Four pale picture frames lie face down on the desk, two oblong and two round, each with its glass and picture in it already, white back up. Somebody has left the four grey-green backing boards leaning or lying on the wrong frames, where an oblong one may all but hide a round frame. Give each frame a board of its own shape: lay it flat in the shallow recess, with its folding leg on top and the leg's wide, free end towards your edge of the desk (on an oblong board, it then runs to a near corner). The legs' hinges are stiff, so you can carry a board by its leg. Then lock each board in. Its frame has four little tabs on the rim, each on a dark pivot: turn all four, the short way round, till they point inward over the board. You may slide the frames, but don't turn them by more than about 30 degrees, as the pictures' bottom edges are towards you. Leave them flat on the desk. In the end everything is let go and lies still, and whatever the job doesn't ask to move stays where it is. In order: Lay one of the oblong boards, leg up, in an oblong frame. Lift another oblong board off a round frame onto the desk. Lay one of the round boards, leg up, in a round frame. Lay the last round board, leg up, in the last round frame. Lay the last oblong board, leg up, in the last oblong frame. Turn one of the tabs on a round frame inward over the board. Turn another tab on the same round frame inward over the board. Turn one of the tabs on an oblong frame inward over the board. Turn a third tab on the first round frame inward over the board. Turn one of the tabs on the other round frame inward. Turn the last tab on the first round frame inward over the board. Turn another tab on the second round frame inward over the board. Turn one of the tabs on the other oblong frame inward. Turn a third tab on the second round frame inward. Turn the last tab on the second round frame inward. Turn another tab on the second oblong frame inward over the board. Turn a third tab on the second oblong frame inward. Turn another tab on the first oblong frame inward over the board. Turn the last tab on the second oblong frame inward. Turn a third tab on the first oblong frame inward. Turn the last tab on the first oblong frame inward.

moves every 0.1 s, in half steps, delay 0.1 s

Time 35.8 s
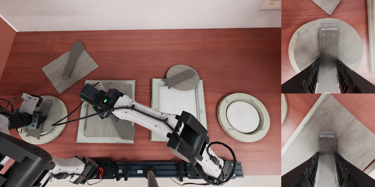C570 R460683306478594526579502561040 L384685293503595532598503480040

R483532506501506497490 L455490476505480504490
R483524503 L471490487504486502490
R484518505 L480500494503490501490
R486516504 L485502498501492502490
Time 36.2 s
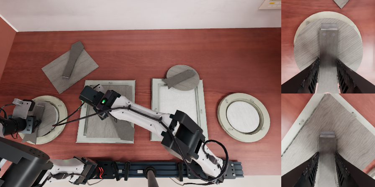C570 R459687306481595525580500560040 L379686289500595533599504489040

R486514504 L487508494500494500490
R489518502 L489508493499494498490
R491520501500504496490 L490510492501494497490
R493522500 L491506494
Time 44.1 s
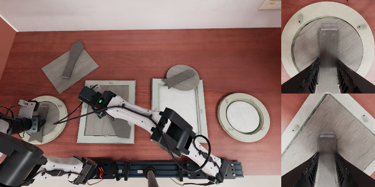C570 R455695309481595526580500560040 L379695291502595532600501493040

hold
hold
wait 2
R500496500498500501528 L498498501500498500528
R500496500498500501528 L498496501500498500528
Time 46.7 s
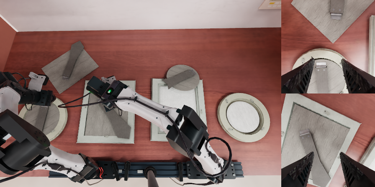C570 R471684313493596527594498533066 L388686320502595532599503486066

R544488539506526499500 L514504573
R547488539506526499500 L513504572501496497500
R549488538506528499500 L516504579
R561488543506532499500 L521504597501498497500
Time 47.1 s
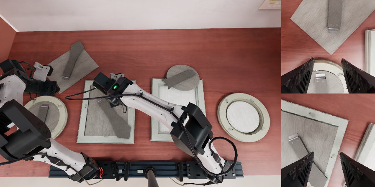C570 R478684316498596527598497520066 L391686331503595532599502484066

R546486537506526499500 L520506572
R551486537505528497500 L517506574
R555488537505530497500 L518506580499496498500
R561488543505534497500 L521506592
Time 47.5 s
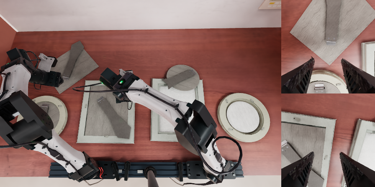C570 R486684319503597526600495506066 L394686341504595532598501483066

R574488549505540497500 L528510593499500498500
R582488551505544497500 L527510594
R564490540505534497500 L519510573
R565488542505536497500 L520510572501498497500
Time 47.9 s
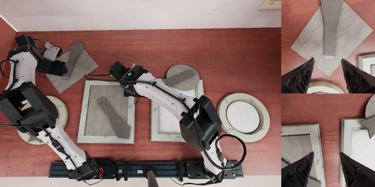C570 R497684324510597523599493487066 L398685355505595531598501480066

R573490542505540497500 L521510576
R559490539506532499500 L517510570
R566488544506536499500 L522514559
R574488541504538495500 L521514553499498498500
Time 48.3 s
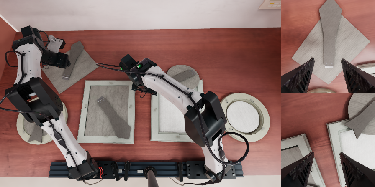C570 R507684328515597519595491469066 L400685364506595531598500479066

R561488538505532497500 L515512547
R563488546506536499500 L511516533
R568488550506538499500 L510518520
R552488548506532499500 L507516515
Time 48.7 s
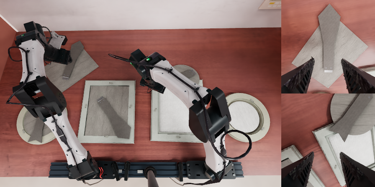C570 R518684330521597513587488453066 L401685368506595531598500479066

R557492552506534499500 L507516515
R563498550503538498500 L508516514
R552508543501530497500 L509516511
R561516547501536497500 L507510508
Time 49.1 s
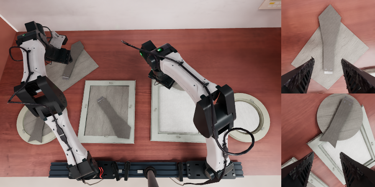C570 R527680335523597510577488437066 L401686369506595530598500480066

R565520545498536497500 L501502506
R554518542499532498500 L498498504
R553516541499530498500
R546516537497526499500
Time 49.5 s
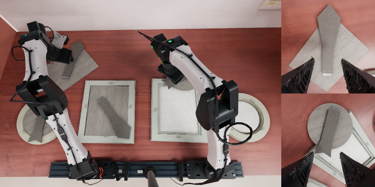C570 R537680339525597504564486425066 L402687370506595530598500480066

R542518535498524501500
R540520534500522500500
R528520527500516500500
R523520526500514500500
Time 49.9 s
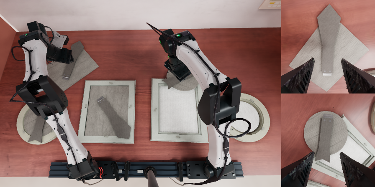C570 R544680342525597500554486417066 L402687370506595530598500481066

R520520525497512499500
R523520526497512499500
R523522526499512498500
R523520523499510498500
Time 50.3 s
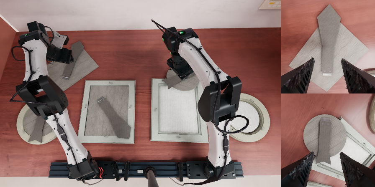C570 R546680343525597497549485414066 L402687370506595530598500481066

R523520523500510500500
R518520522500508500500
R514520519
R509520518
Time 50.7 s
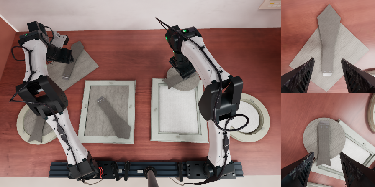C570 R548680344525597496546485412066 L402687370506595530598500481066

R508522516
R508522516
R507518512
R505510511
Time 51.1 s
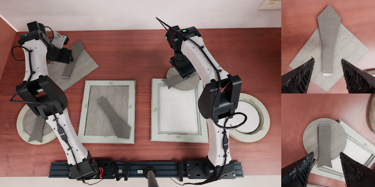C570 R549682345525597495544484412066 L402687370506595530598500481066

R501500509
R500498504
hold
hold
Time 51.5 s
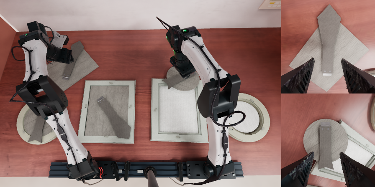C570 R549682346525597495544485412066 L402687370506595530598500481066

hold
R501516502 L500510500
R502532503 L500522500
R503548501499498498500 L502538496
R506558491495498496500 L504548491
R507554489494498494500 L504544491
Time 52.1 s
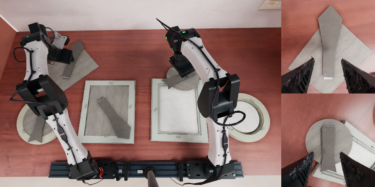C570 R549686348524597498544487411066 L402690372506594532598501481066

R507536489494498494500 L504532491
R507530489495498496500 L503530489
R506526491 L504532491
R505526490495498496500 L504534491
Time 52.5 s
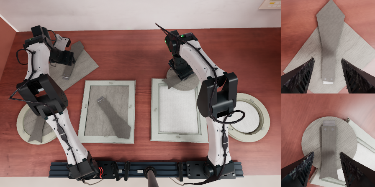C570 R549691347524597497544486411066 L402693372505594533598501481066

R506522491 L504530491
R506524491 L503532489
R505526490495498496500 L503534489
R507524489 L504532488
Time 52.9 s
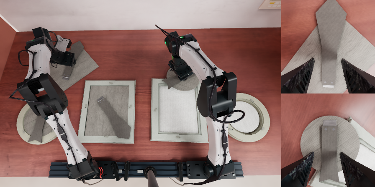C570 R549692348524597498545487412066 L401696372505594533598501481066

R507520489495498496500 L504528488
R507516489 L505528490
R506514491 L504524491
R506512491 L504522488
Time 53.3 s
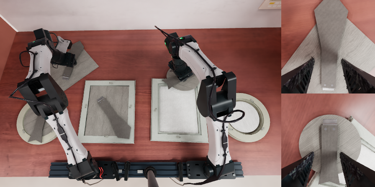C570 R549693347524597497545486412066 L402697372505594533598501481066

R506512491 L504520488
R505510492 L505518490
R504508495 L504516491
L504516491
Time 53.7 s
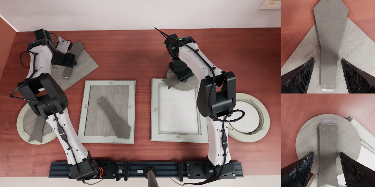C570 R550695346526597496545484412066 L402698372506594532598501481066

L504514491
L503510493
L501506497
hold
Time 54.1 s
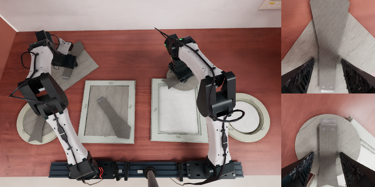C570 R550695346526597496545484412066 L402700370506595531598500480066

hold
hold
R499502498500500500460 L500502500502502499460
R499502498500500500460 L497502499502502499460
R498502497498500501460 L501504497500502500460
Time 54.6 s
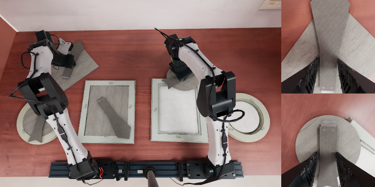C570 R550695347527596497545484412042 L402700371506595531598500480043

R495502496499500503462 L501502497500502500461
R496502498499500503462 L501504497500502500461
R495502496499500503462 L502504496500502500461
R495502496 L502504496
R495502496 L502504496
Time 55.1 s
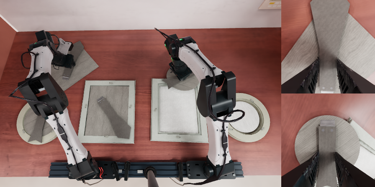C570 R550695347527596497545484412039 L402700371506595531598500480040

R497488495 L502490496
R496472493497500502490 L502474496
R498450492499498503490 L501452497
R496430498505496501490 L500426500
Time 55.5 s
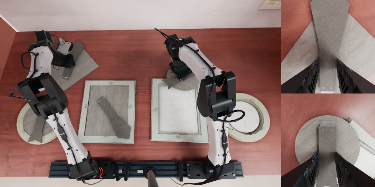C570 R550695346527596495545483413039 L402700370507595530598499480040

R504420502520488502490 L504404507505506501490
R514410501533480504490 L508390516512510504490
R533412485533474504490 L530400507513524506490
R550422470524470502490 L553414496513534506490
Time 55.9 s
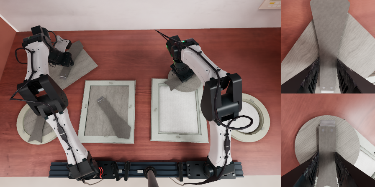C570 R552691343527596501550487415039 L403692367509596525598497478040

R547442474516476500490 L557420494512534504490
R548458471512474500490 L569416491516536504490
R545462470513472502490 L575420485518538503490
R542458470513474502490 L571428482517536501490
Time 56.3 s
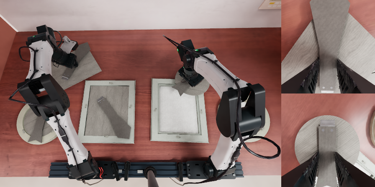C570 R561688337527596511560492420039 L412690363511597522593497464040

R547454469514470503490 L579432484516540500490
R551456464514468503490 L581436483516542500490
R547460462509468504490 L577440484516538500490
R547462462509466504490 L576438487518538499490
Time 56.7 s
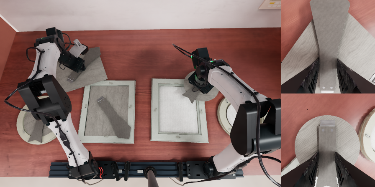C570 R571687330526595516569494428039 L423689358515597519585497447040

R545466463509462504490 L573438486518536499490
R551468457508462505490 L575438485518536499490
R533466473508466505490 L559440492517528497490
R532468476508466505490 L559442492517528497490
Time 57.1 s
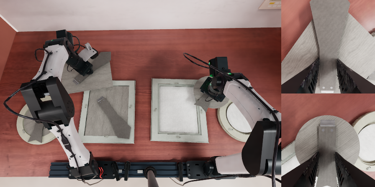C570 R582686321523595520578494438039 L433688354518597516574497433040

R537470473509464504490 L563444488517530497490
R550470463509462504490 L574444483517534497490
R534468475509466504490 L563444492517528497490
R531470479511464503490 L561444493517528494490
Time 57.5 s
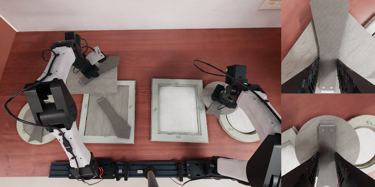C570 R592686313521595521585493447039 L442688350521597513564497423040

R537472475511462503490 L563446488516530495490
R546472465511460503490 L573448481516534495490
R532470480513464502490 L564446489516528495490
R531470481514460501490 L563446488516528492490
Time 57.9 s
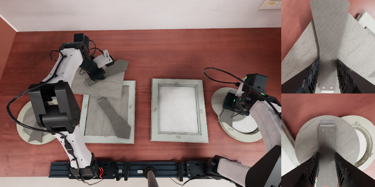C570 R601686305518596522590493458039 L451688346523597510553497415040

R536472478514458501490 L562448486515528493490
R550472470513458499490 L572450480515532493490
R533472485515462498490 L563450488515528493490
R530474484515458498490 L565450484514528492490
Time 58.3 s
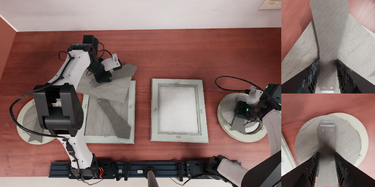C570 R611686298515596525595493469039 L459687342524597508540497409040

R536476478515458498490 L567450480514530492490
R550476470517456497490 L578452474512534493490
R528478488515462498490 L562452483511526491490
R507494500511466503490 L565452479511528491490
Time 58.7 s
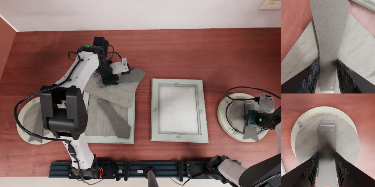C570 R620686290513595528598492482039 L469687339526597504526497404040

R495506510508472509490 L567454476511530491490
R497512507506478510490 L572454472511532491490
R497500511509484506490 L558452479511526491490
R496488516510488505490 L547452485511522491490
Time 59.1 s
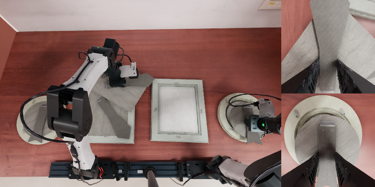C570 R621690287506596527600495493039 L477687335527596501512498401040

R494484520512492504490 L541452487511518491490
R495486519510494505490 L545452485511518491490
R496484521510496505490 L543452486511516491490
R496482521512496504490 L538454489510514489490
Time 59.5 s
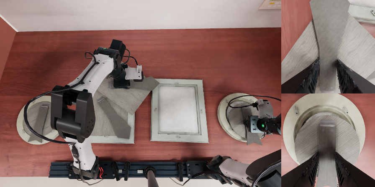C570 R620691287504596526600497496039 L483687333527596499504498400040

R496480521511498503490 L532454490510512489490
R498478520511498503490 L530454491508512490490
R498480520511498503490 L532454490508512490490
R498480520511498503490 L533454492508512490490
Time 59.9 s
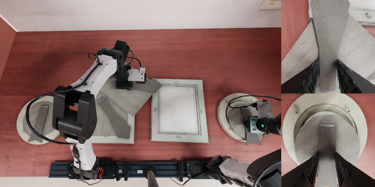C570 R620692287504596526600497497039 L485687331527596498499498400040

R498480520511498503490 L528454497510510489490
R498480520511498503490 L523454500510508489490
R498480520511498503490 L520454502510504489490
R500480519511498503490 L517454501510504489490
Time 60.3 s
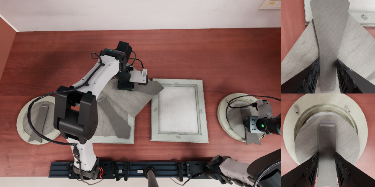C570 R620692287503596527600498497039 L487687330527596497495498400040

R500482516508498502490 L517454501510504489490
R506484513506498499490 L516454500508504490490
R505488509 L514460501509502492490
R502494503 L511472503506502494490
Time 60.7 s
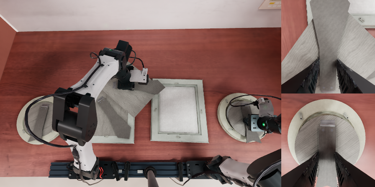C570 R620690290502595531600499497039 L488684330529596499494500400040

R503496501 L507486503
R503496501 L502496503
R503496501 L501496506
L501498506
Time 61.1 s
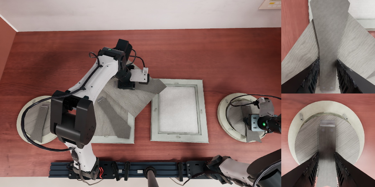C570 R620690290502595531600499498039 L489681330531595500494502400040

L501498506
hold
hold
L497504499
